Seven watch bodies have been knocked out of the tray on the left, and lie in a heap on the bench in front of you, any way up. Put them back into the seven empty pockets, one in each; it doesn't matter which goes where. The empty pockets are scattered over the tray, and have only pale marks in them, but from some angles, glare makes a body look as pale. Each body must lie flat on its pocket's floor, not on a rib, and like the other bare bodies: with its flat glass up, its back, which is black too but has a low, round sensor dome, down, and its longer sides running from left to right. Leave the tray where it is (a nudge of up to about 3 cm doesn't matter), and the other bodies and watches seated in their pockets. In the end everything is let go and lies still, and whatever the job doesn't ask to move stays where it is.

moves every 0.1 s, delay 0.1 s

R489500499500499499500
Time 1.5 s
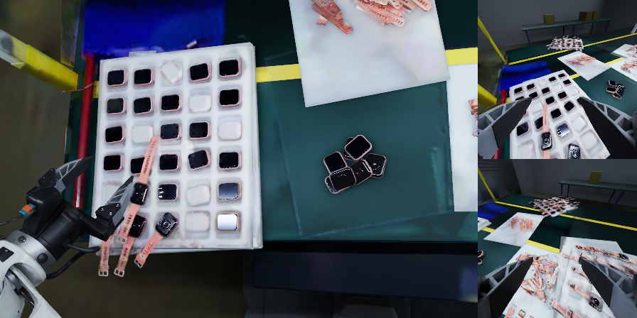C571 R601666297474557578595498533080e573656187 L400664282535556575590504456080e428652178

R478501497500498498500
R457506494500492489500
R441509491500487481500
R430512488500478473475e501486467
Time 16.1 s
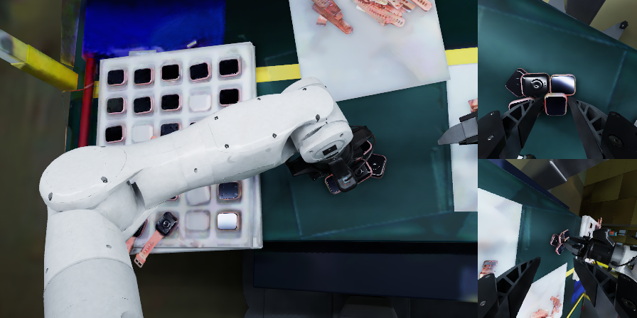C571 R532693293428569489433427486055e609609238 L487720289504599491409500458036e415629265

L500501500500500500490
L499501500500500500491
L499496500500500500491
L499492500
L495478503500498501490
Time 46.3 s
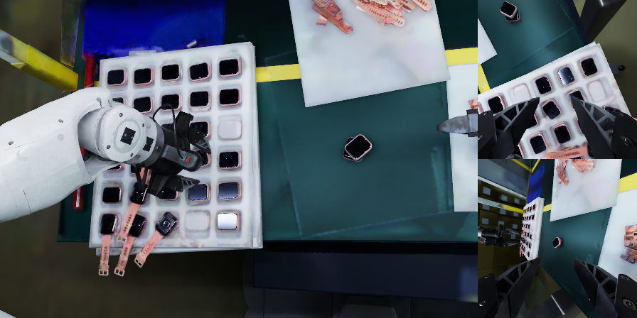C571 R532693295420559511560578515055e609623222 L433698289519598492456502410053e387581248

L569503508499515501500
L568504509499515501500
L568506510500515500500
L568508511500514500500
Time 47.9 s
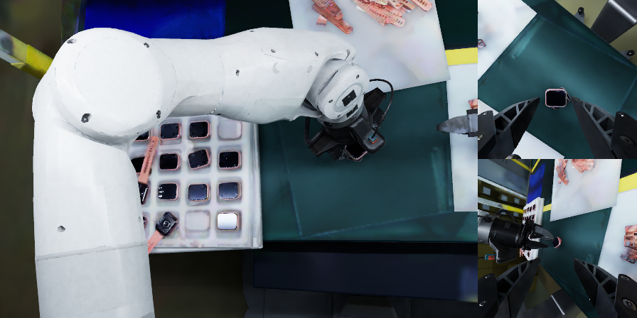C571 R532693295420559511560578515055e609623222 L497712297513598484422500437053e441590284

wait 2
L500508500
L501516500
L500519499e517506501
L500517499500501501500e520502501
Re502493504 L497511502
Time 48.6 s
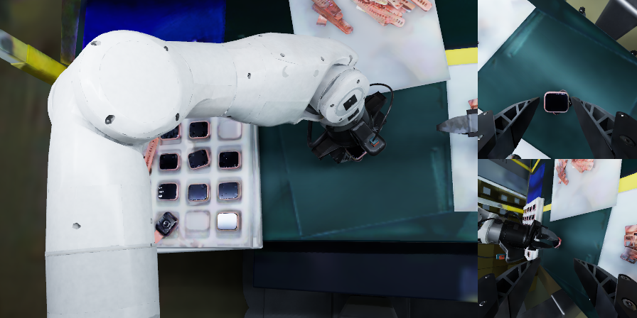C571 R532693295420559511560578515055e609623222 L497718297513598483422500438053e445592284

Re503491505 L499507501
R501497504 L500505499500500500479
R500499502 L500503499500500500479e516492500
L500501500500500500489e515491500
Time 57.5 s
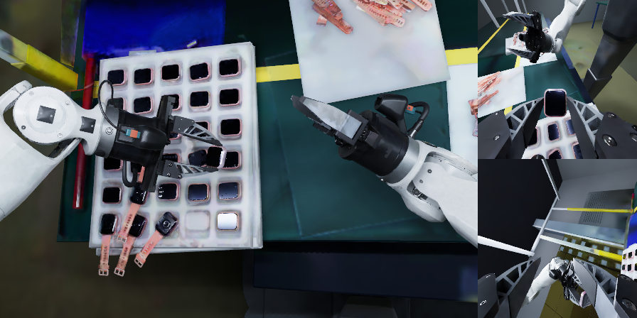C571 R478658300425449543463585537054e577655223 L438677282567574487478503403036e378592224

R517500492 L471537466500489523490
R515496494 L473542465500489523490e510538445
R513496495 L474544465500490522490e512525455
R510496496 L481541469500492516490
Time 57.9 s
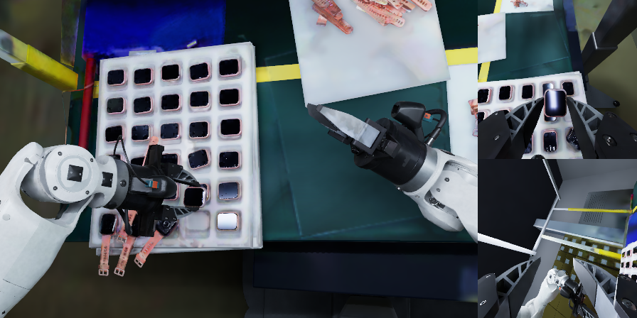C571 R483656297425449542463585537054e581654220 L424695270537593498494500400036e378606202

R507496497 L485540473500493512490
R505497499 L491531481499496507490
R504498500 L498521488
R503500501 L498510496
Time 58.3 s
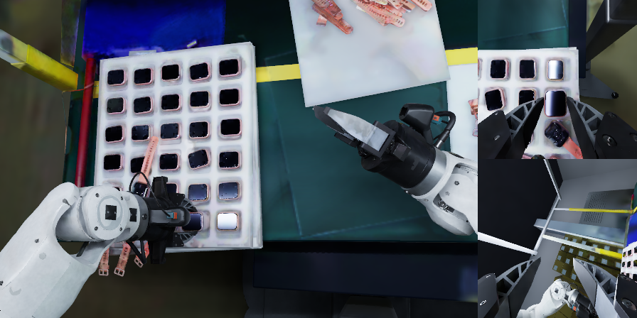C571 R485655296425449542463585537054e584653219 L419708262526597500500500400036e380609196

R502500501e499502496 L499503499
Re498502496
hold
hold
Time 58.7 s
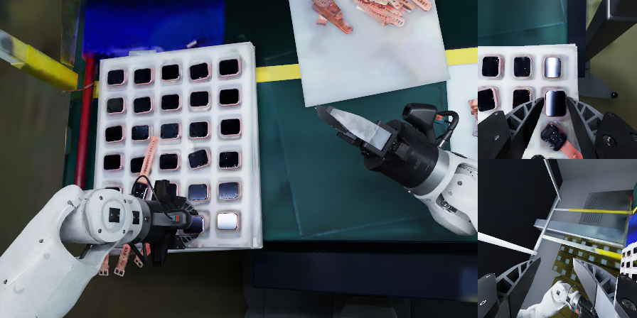C571 R485655296425449543463585537054e584653218 L419709262526597499500499400036e379609197

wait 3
L500505500
L500509500
L500510499
L500509499
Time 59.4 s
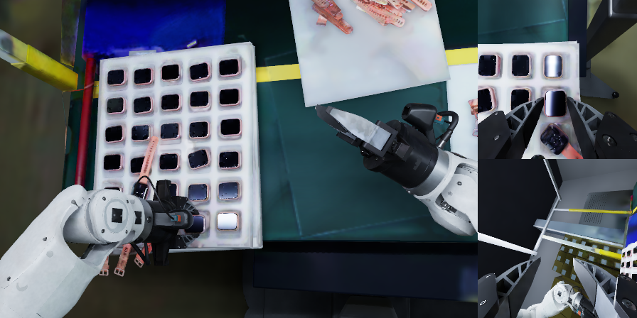C571 R485655296425449543463585537054e584653218 L419711262526597500500500400036e379609198

L501506500
L501504500
L500502500501500500514
hold
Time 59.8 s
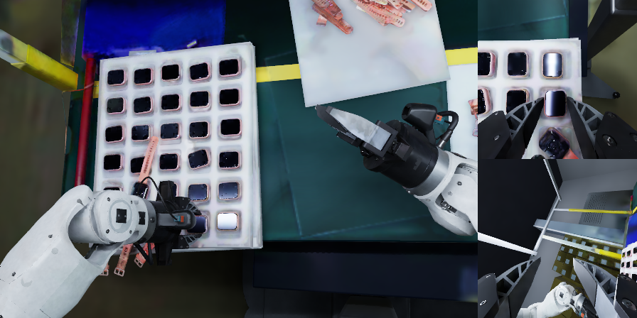C571 R485655296425449543463585537054e583653218 L419713262526597500500500400039e379609199

L501500498500500500496
L501500499500500500491
L501496499
L501493499
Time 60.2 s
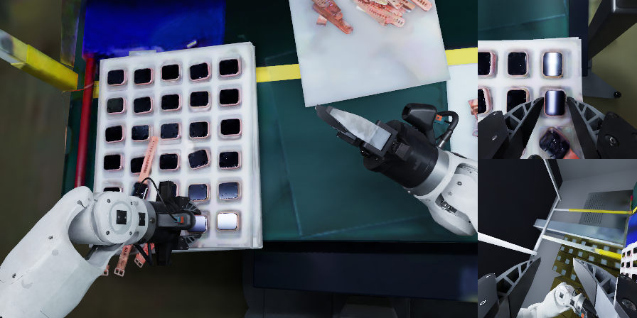C571 R485655296425449543463585537054e583653218 L419713262526597501500501400038e379609198

L501481503
L501471506
L503463517500500500521
L504460524500500500521
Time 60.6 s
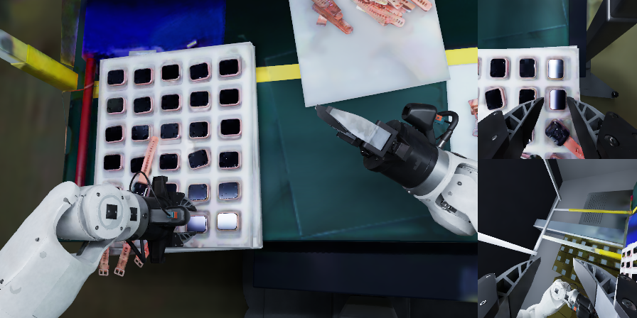C571 R485655296425449543463585537054e583653218 L420703264526597499500499400048e379608197

L503469524502500500511
L502481517
L501491507
L500496503
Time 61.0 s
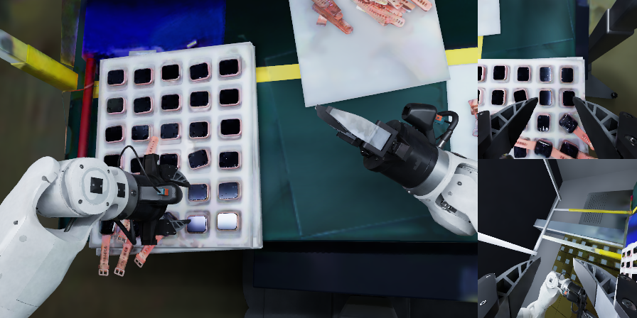C571 R485655296425449543463585537054e583653218 L421694271526597501500500400059e378607200

hold
hold
hold
hold
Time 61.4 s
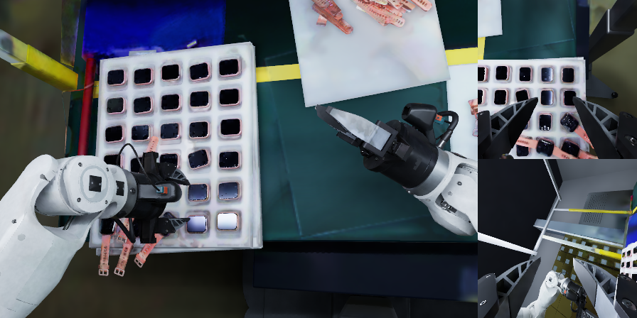C571 R485655296425449543463585537054e583653218 L421693271526597501500500400059e378607200

hold
hold
hold
hold
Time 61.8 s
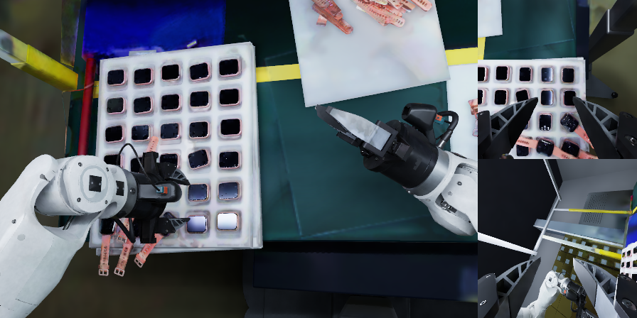C571 R485655296425449543463585537054e583653218 L421693271526597501500500400059e378607200

hold
hold
hold
hold
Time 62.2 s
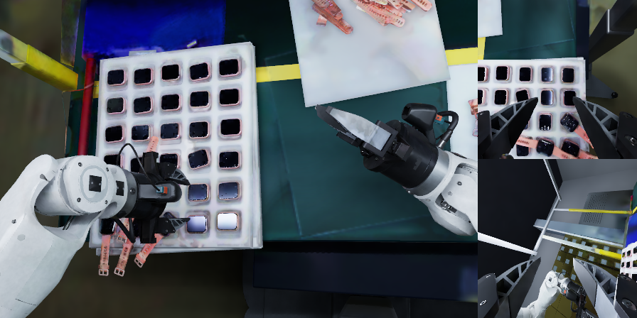C571 R485655296425449543463585537054e583653218 L421693271526597501500500400059e378607200

done
